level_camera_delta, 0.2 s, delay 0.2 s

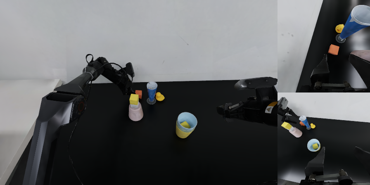R 293 392 265, -9 77 63, 99 0 14, 83. L -57 553 509, 56 82 11, 20 -1 -98, 69. Camera 629, -3 75 66, 100 4 0

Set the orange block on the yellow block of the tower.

R500500500 L501505502500499499501
